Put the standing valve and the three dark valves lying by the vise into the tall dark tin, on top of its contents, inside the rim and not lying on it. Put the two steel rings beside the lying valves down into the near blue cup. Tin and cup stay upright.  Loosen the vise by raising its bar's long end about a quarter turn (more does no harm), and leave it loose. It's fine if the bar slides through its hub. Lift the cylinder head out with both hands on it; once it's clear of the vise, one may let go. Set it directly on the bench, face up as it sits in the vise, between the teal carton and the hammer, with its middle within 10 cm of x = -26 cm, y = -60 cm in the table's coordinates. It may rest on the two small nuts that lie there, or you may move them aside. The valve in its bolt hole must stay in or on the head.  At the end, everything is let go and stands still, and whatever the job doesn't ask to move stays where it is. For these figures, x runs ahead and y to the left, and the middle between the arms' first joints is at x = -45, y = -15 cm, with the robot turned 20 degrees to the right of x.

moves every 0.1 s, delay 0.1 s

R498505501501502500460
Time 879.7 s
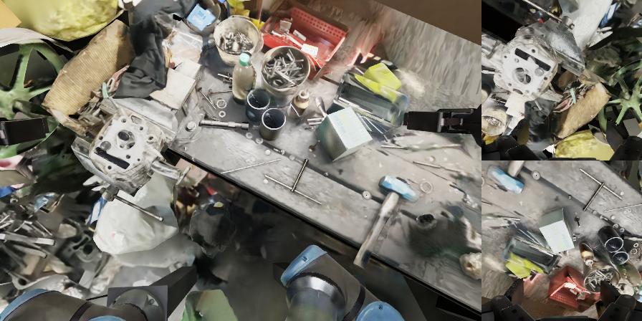C573 R587606302496589546400498495087 L420601293498587549400502493087

R496509501501503500460
R490522503503508499460
R486530504505511499465
R479546506507518499480
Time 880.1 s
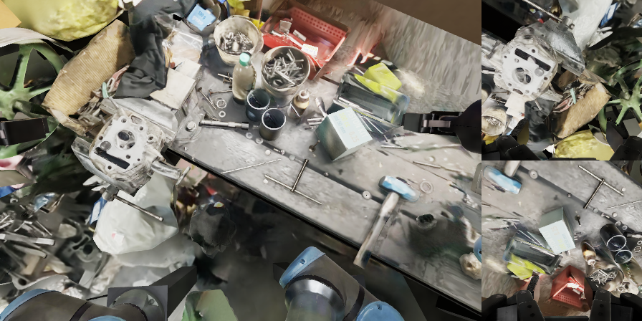C573 R585611303499588548400499501050 L420601293498587549400502493087

R476552507509521499489
R472560508509523498500
R472560508509522497500
R472561508508521497500
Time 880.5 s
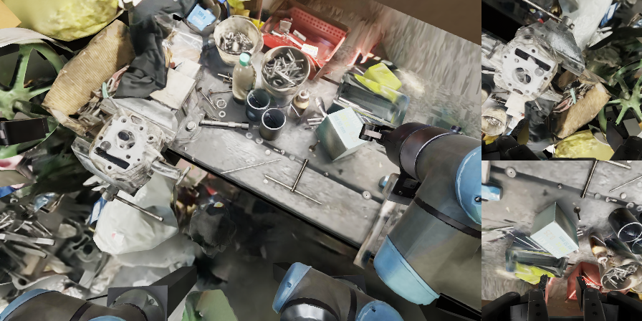C573 R576630306515582555404499526035 L420601293498587549400502493087

R472561507508521497500
R473561507508522496500
R473562507507523495500
R473562507507523494500
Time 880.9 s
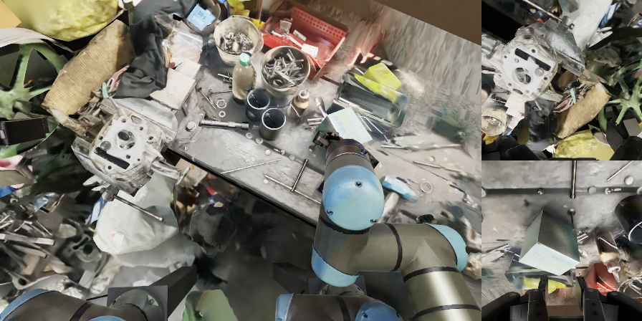C573 R567652309534575557414499552035 L420601293498587549400502493087

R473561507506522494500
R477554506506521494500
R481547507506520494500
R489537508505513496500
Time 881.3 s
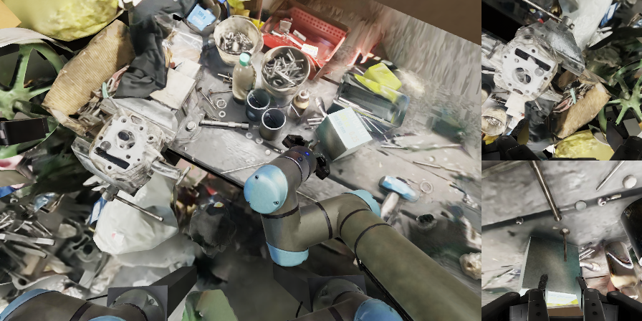C573 R558673311554568550432501573035 L420601293498587549400502493087

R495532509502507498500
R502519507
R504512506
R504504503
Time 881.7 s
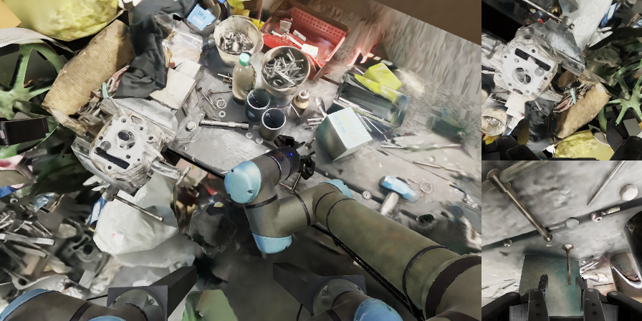C573 R556683314561565546439500579035 L420601293498587549400502493087

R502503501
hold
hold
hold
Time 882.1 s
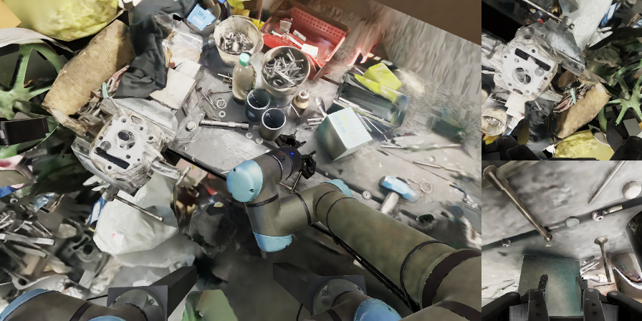C573 R557684314561565546439500579035 L420601293498587549400502493087

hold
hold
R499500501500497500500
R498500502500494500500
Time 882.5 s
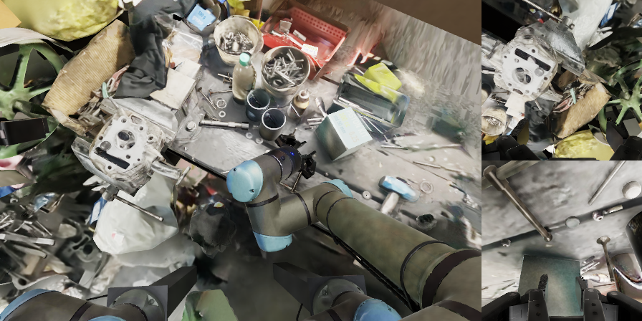C573 R557684314560565547439500579035 L420601293498587549400502493087

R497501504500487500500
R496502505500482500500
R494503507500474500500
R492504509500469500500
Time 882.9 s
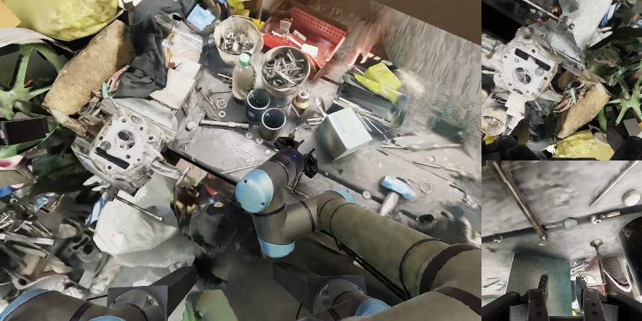C573 R556684316551565557426500567035 L420601293498587549400502493087

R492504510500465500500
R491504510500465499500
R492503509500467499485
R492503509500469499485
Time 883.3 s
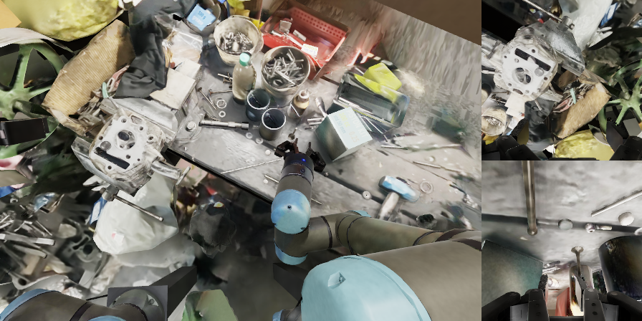C573 R553685319523564573405500531034 L420601293498587549400502493087

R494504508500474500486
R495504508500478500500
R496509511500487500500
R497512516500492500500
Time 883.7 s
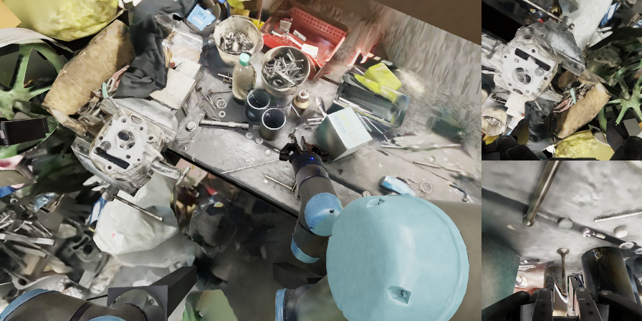C573 R550687322500564577400500500020 L420601293498587549400502493087

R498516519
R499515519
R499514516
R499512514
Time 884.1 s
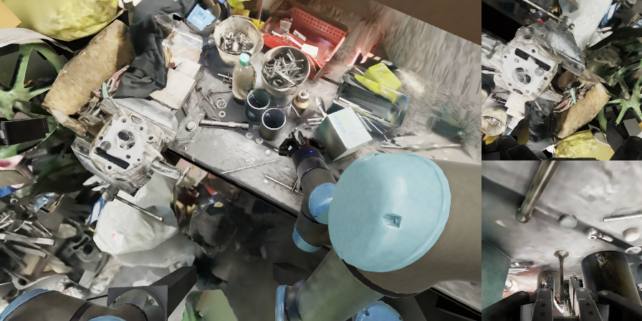C573 R550692329496564576400500495020 L420601293498587549400502493087

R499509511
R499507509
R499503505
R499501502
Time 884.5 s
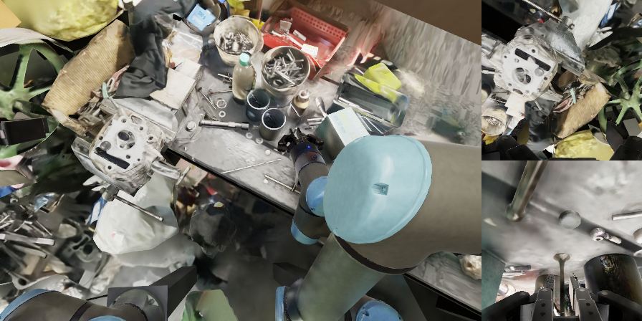C573 R550695332496564576400500495020 L420601293498587549400502493087

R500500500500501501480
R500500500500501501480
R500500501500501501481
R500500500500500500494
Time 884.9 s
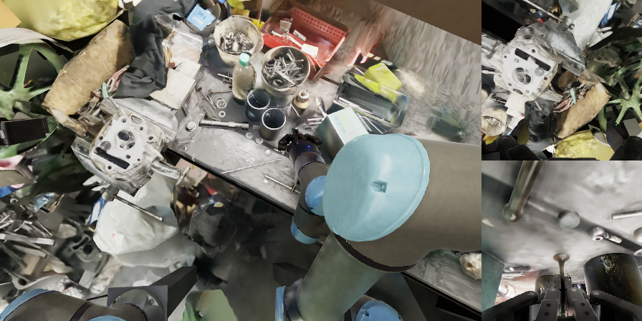C573 R550695332496564576400499496005 L420601293498587549400502493087

R500500500500500500495
R499500500500500500494
hold
hold
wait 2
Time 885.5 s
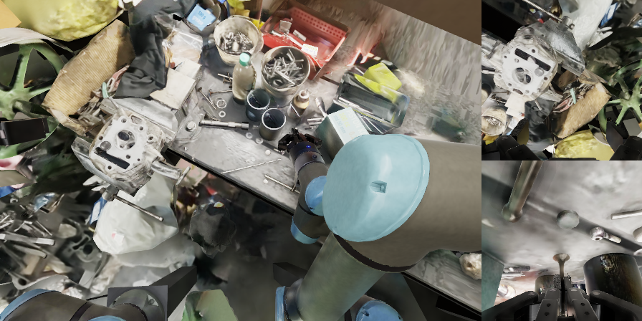C573 R549695332496564576400499496005 L420601293498587549400502493087

R500495500
R500490500
R500478502
R501472503
R501466506494498499494
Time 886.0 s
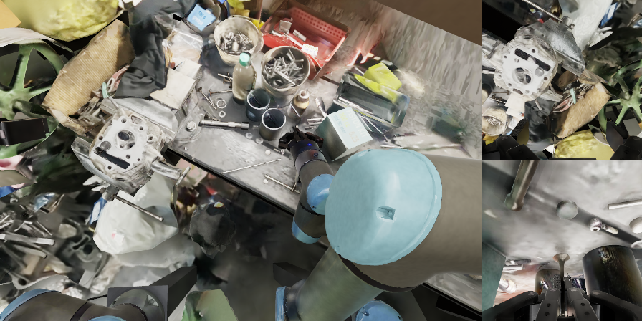C573 R549691333496565576400499496005 L420601293498587549400502493087

R501466508488495498494
R502459514482493497494
R502466511485494497494
R503459514483493497495
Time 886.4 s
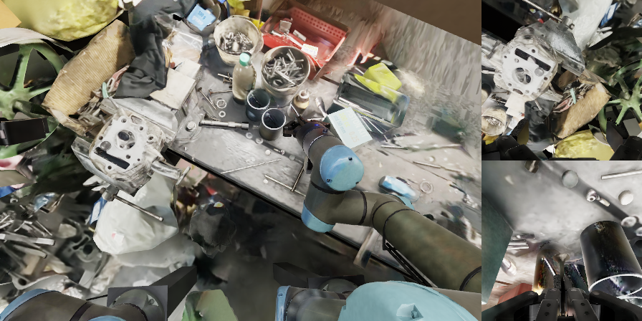C573 R550679336494576565401500490005 L420601293498587549400502493087

R502472507487495498494
R501458516482492497494
R499475510487495498494
R498455520480491496494
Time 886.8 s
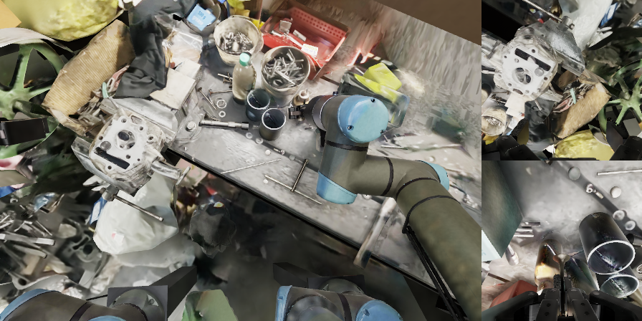C573 R550667340492588548402500482005 L420601293498587549400502493087

R492456524475490494494
R487441539468487491494
R479456543468487489494
R476465546468487488494
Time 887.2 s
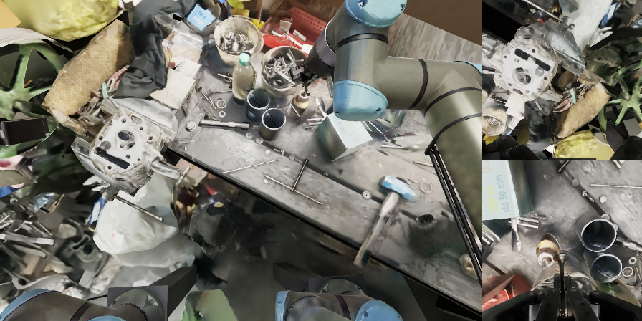C573 R547650350495599516405500469005 L420601293498587549400502493087

R480488543468486486495
R488504539469487485494
R500532529471487485494
R506544523473488485494
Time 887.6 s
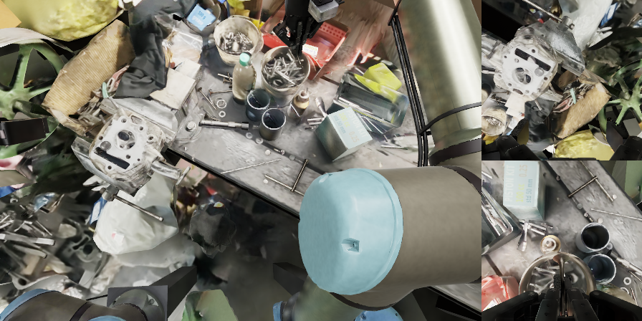C573 R541646365513597477411501454005 L420601293498587549400502493087

R509548514478490487494
R507541511484492490494
R504535505492496495494
R502533503497499498494
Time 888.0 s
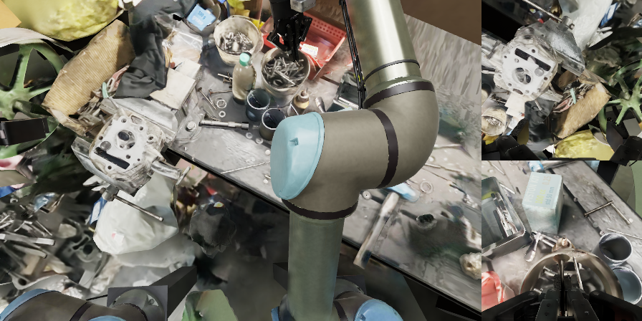C573 R544661371530585456418500443005 L420601293498587549400502493087

R500525500
R500520500
R500514500
R500512500
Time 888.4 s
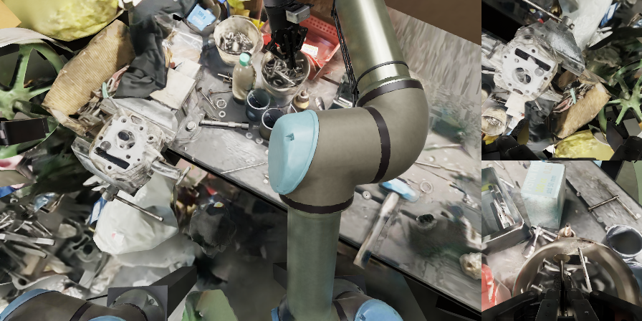C573 R544670371531584455418501443005 L420601293498587549400502493087

R500508500500500500514
R500504499500501500511
R500501500500501500511
hold
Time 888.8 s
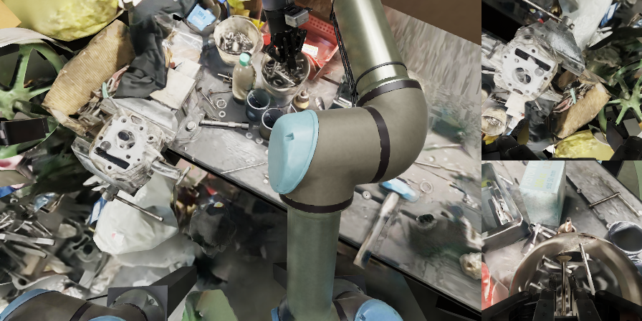C573 R544672371531584455417501444016 L420601293498587549400502493087

hold
hold
hold
R501495500
R500488500
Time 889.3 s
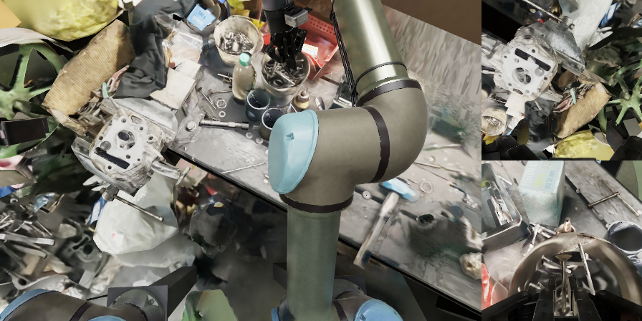C573 R544672371531584455417501444016 L420601293498587549400502493087

R498479500
R495474500
R493480500502507501500
R492488500504514501500
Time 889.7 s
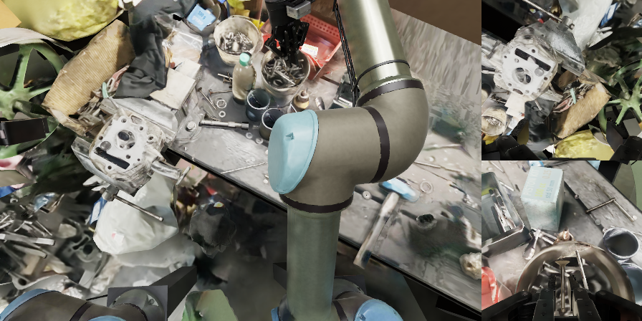C573 R543665371531584455417501445016 L420601293498587549400502493087

R490494500507525502500
R488491500509531503500
R480488502510535504500
R474487504510536504500
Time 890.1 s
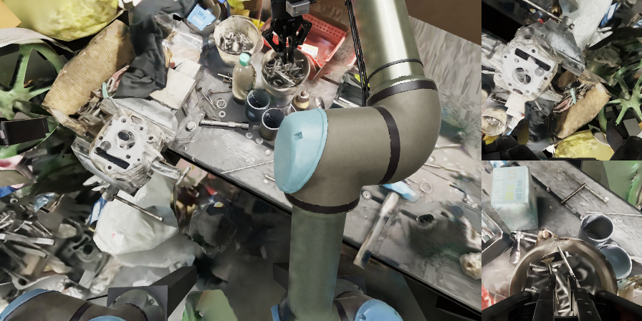C573 R539662371514588455404502473016 L420601293498587549400502493087

R461483510510536502519
R454480512511537501519
R442476517511536499518
R437474519510534498506
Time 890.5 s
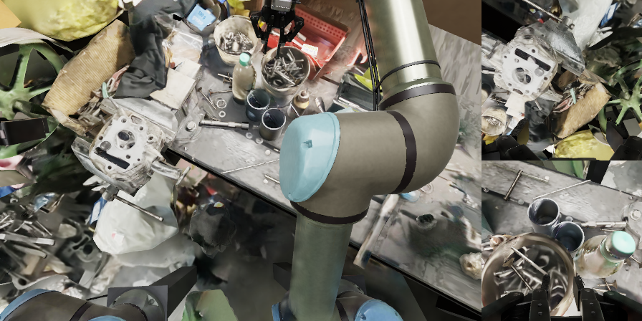C573 R525657375493594465402500518032 L420601293498587549400502493087

R432475521509533497500
R433480520509533497500
R442491513509532497500
R452500507509530497500
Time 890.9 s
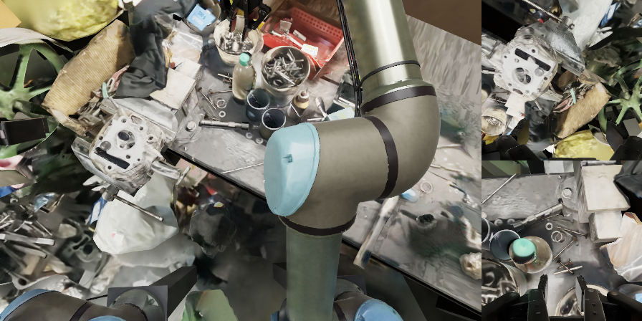C573 R502649382486597482418499557035 L420601293498587549400502493087

R465519495507530495500
R470530488506532493500
R484549478505532492500
R493557473505530493500
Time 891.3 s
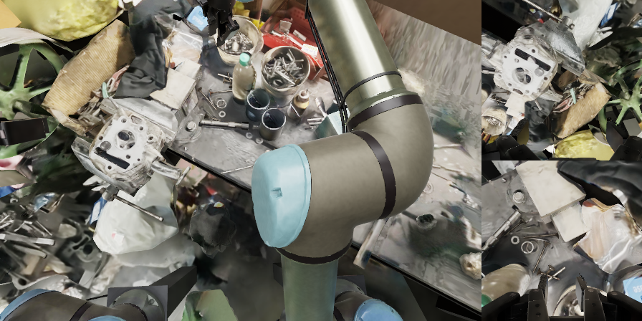C573 R489657381488599496446497584035 L420601293498587549400502493087

R501558471505527493500
R501552474504526494500
R501541482503517496500
R501535487502509498500
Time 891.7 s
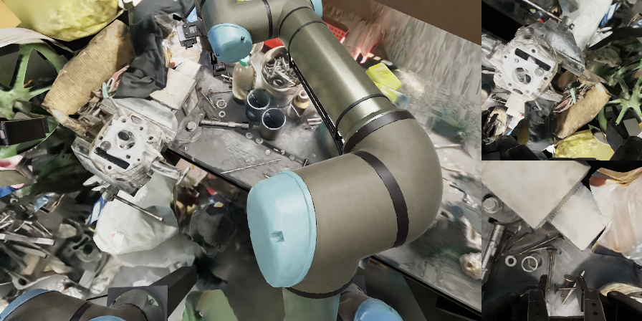C573 R489677372496600504477496597035 L420601293498587549400502493087

R500522494
R499517496
R499508499
R499504499
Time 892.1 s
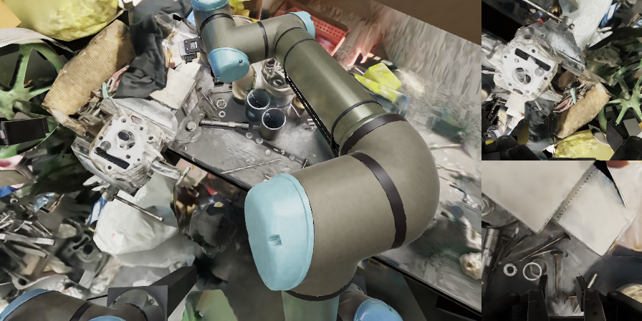C573 R489685369498600505482494598035 L420601293498587549400502493087

R500501499
hold
R500506499500500500491
R500510498500500500491
R500522498500499500491
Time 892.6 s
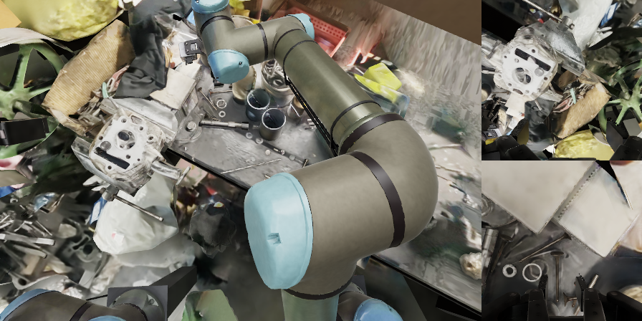C573 R489686369498600505482494598031 L420601293498587549400502493087

R500530498
R500532499
R500527499
R500521499
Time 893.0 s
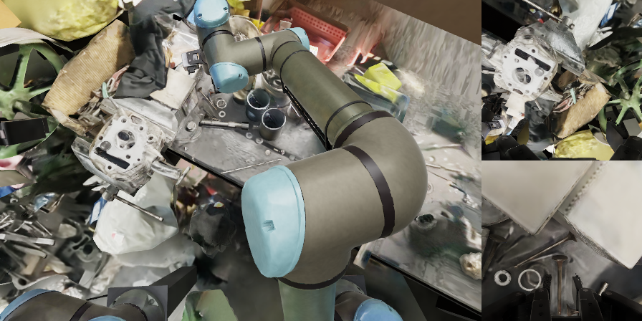C573 R489696369498600505481494598026 L420601293498587549400502493087

R500518499
R500514499
R500512499
R500507499
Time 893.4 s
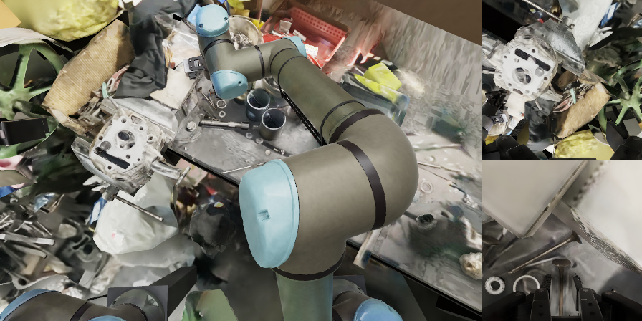C573 R489702369498600505481494598026 L420601293498587549400502493087

R500503499
R499501499500501500474
R499501499500501500474
R500500500500501500475
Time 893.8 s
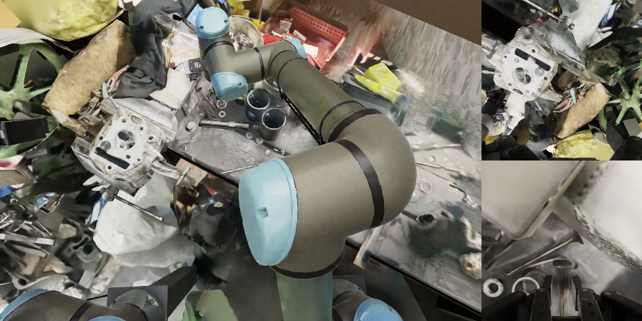C573 R489703369498600505482494598017 L420601293498587549400502493087

R500500499500500500491
R500500499500500500495
R500500499500500500495
R500495499499500500495
R500490499
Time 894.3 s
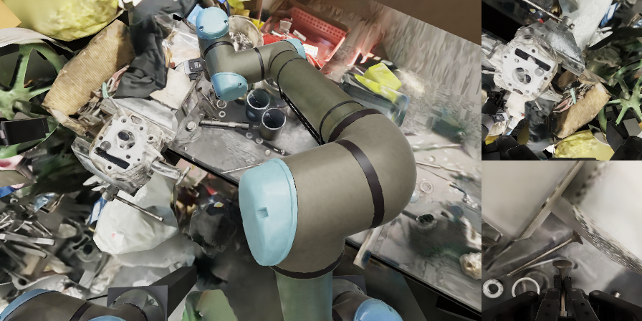C573 R489703369498600505482494598005 L420601293498587549400502493087

R499480500
R500472502
R501460503
R502451504
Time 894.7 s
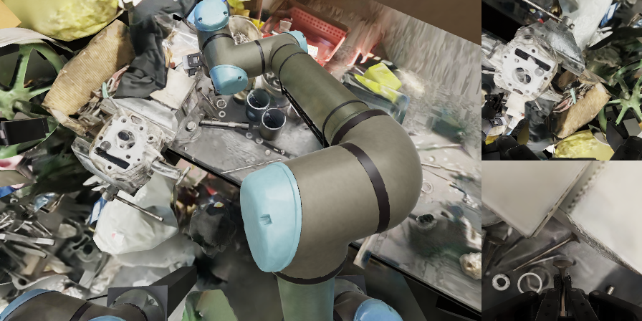C573 R489697369498600504482496598005 L420601293498587549400502493087

R506439508
R508434511
R515430515
R519431516
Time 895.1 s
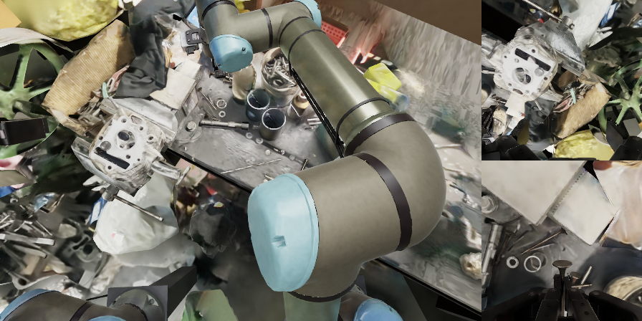C573 R491676371498600504482496598005 L420601293498587549400502493087

R537445520500506500495
R551460522499513500495
R565484522499519500495
R568496519498520500495
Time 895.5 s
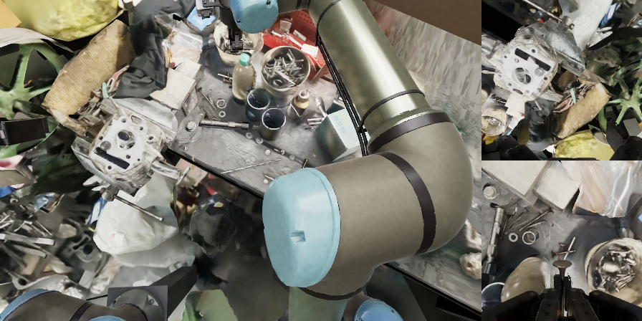C573 R505659378498600503492496600005 L420601293498587549400502493087

R568506508498520500495
R567507498498519500495
R555510486498517500495
R545510482499515500495
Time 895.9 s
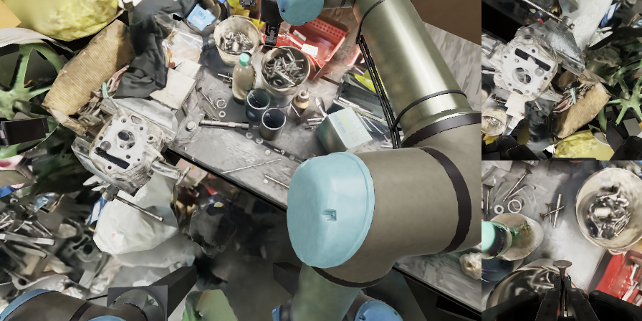C573 R529661380499600501516499599005 L420601293498587549400502493087

R525517486499509500495
R514523492500504500495
R503522498
R501520499
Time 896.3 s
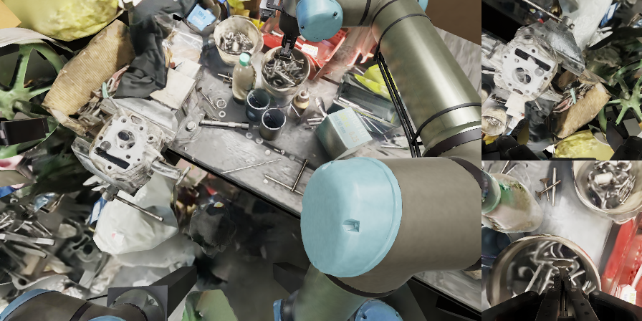C573 R539667376499600500526500596005 L420601293498587549400502493087

R500513500
R500512500
R500506499500500500514
R500504500500501500511
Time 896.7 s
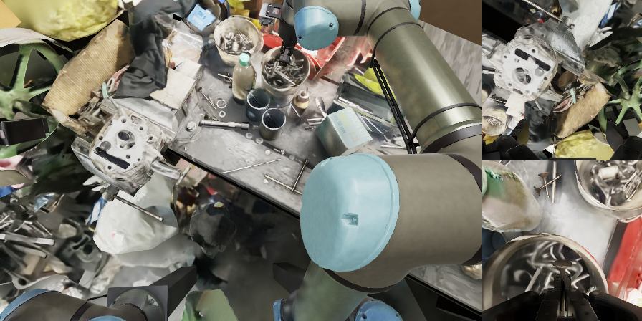C573 R539672376499600500526500596005 L420601293498587549400502493087

R500501500500501500511
hold
hold
hold
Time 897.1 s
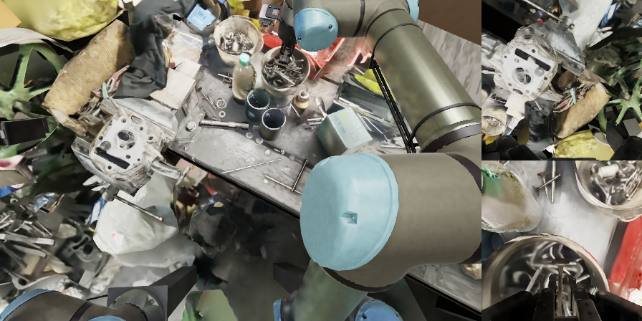C573 R539672376499600500527500596016 L420601293498587549400502493087

R500495500
R500489500
R498474498500498499500
R496461497501496499500
R487449489500485495500
R479443483500476492500
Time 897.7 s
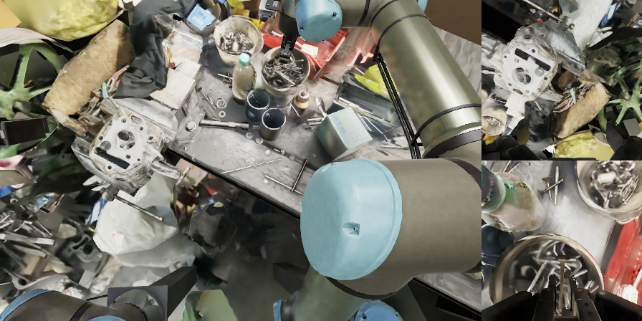C573 R538664375500600500524500597016 L420601293498587549400502493087

R467444476500468489500
R462449475500467488500
R451466473502467488519
R445477473504467489519
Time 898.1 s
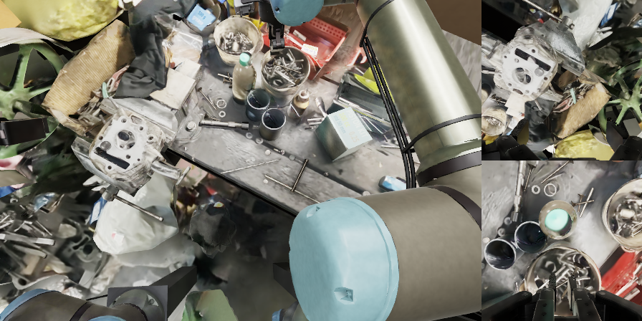C573 R526645367513599502486500599016 L420601293498587549400502493087

R441500474505466490518
R442512477505466489506
R453536485506467489500
R463548490508468491500
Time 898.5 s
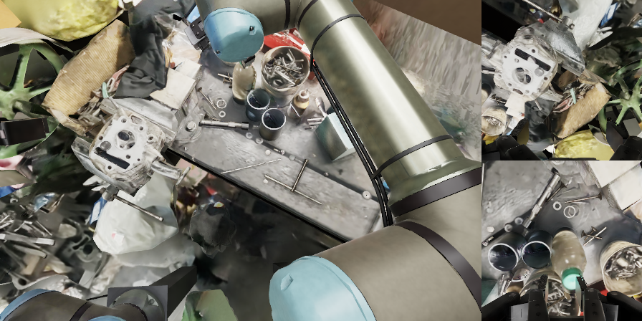C573 R506646359523596515447500585035 L420601293498587549400502493087

R479562497507470493500
R486565500507473494500
R493561503506476494500
R495555502506477494500
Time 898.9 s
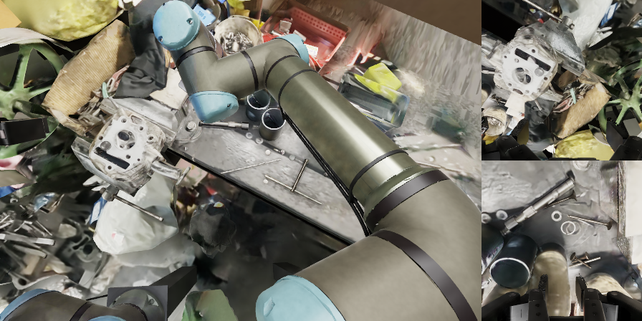C573 R498667358523592532420499560035 L420601293498587549400502493087

R496543502503485496500
R498536501502493498500
R498523500
R499517499
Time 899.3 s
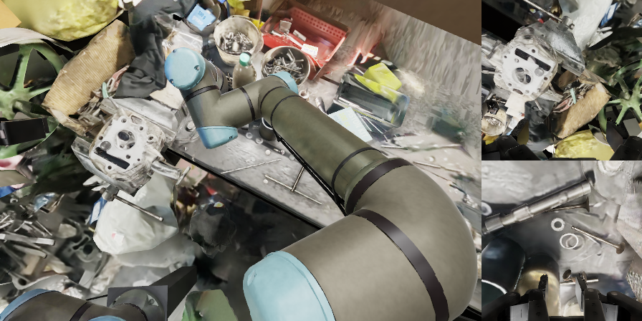C573 R497683359521589540411500546035 L420601293498587549400502493087

R499507499
R500503500
hold
hold
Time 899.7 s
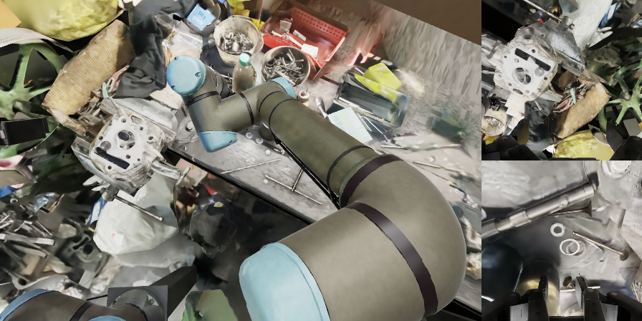C573 R496686359521589540411500546035 L420601293498587549400502493087

hold
R500504499500500500475
R500509499500500500475
R500520499500500500477
R499529499499500500492
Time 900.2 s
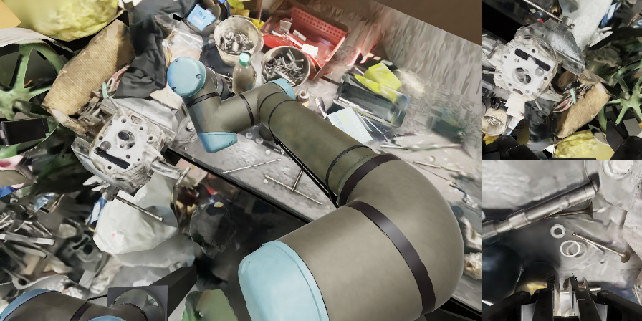C573 R496688359521589540411500546014 L420601293498587549400502493087

R499531499
R499528499
R500521499
R500518499
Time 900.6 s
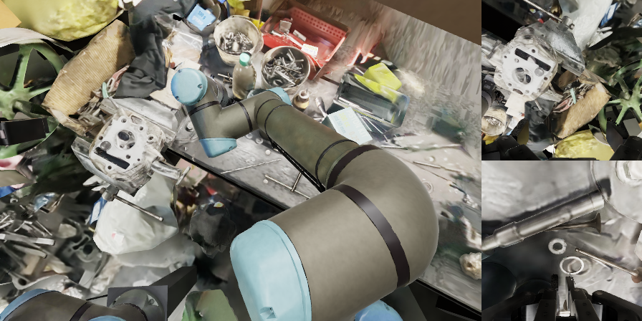C573 R496697359521589540411500546011 L420601293498587549400502493087

R500512500
R500511500
R500507500
R500506499
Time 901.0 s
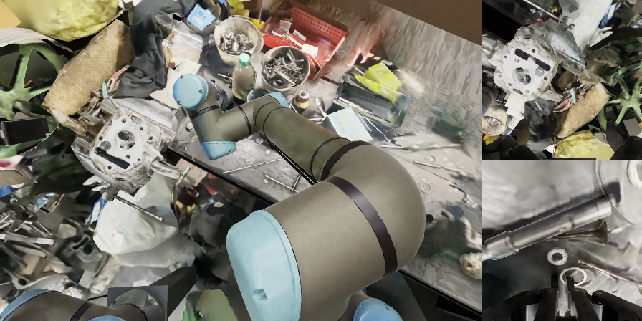C573 R496702359521589540411500546011 L420601293498587549400502493087

R500503499
R500502499
hold
hold
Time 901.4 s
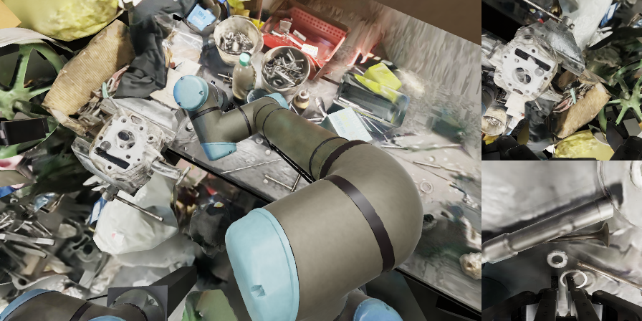C573 R496703359521589540411500546011 L420601293498587549400502493087

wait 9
R500502499
R500503499
R500503499
R500503499
R500500500
R500500500
R500495499
R499495501
R500495500
